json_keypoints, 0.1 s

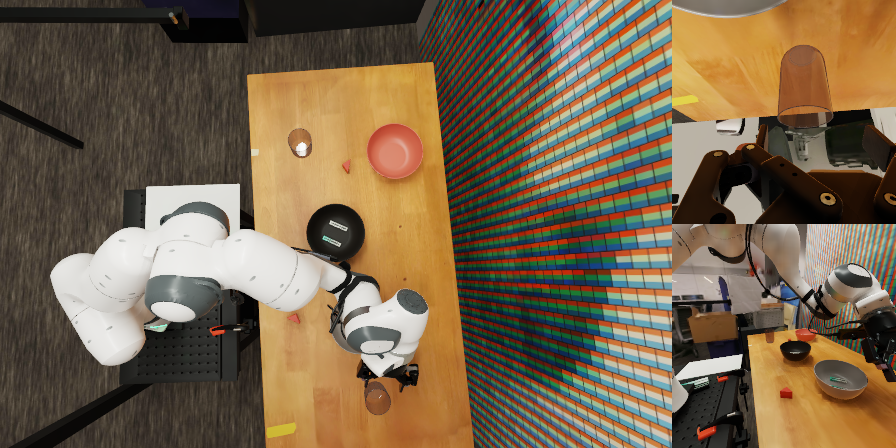R 633 -217 138, -10 -70 -71, 99 -14 0, 88. Camera 502 87 1246, 0 11 -99, 100 1 1
{"arm": {"points": [644.6, -133.7, 222.9, 579.4, -209.9, 137.7, 686.2, -224.6, 137.4]}}

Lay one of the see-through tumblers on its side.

{"arm": {"points": [642.7, -155.0, 196.7, 578.5, -230.9, 110.8, 684.8, -245.1, 110.8]}}
